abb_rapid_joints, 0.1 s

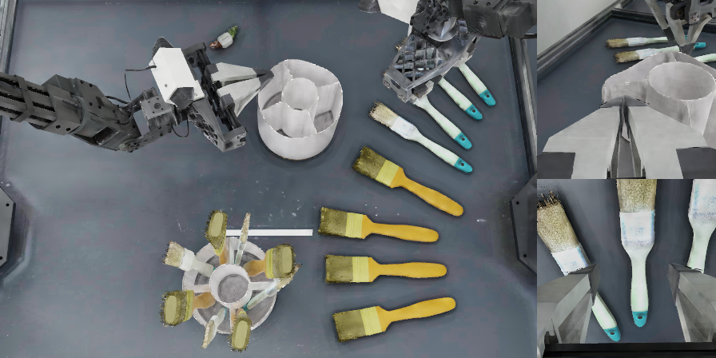R joints -47 10 29 -1 58 6, 223 -248 50, -11 -11 -99, 64 -77 1, 47. L joints 23 25 40 0 -58 0, 203 4 110, 41 -90 -12, -91 -42 1, 0. Camera -148 -4 822, 28 0 -96, -1 -100 0
T_ROB_R: MoveAbsJ [-47.3,10.4,29.0,-0.7,58.0,5.5], vmax, fine, tool0;
T_ROB_R: g_MoveTo 46.6;
T_ROB_L: MoveAbsJ [23.1,24.6,40.2,0.2,-58.1,-0.2], vmax, fine, tool0;
T_ROB_L: g_MoveTo 0.0;

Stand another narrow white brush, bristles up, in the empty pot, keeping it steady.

T_ROB_R: MoveAbsJ [-47.5,11.3,28.5,-0.4,57.6,5.0], vmax, fine, tool0;
T_ROB_R: g_MoveTo 45.6;
T_ROB_L: MoveAbsJ [22.8,26.0,41.4,0.3,-56.0,0.2], vmax, fine, tool0;
